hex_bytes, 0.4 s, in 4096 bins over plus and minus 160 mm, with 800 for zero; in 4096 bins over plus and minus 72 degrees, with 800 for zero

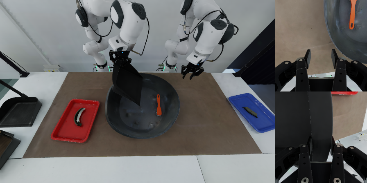R -123 447 533, -39 92 10, -91 -40 8, 40. L 371 522 508, 1 100 0, -99 1 15, 48. Camera 803, 2 81 58, 100 -3 0

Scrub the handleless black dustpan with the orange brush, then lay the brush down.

7EB83F7A87CF801803FFF80A8097F4808800805749
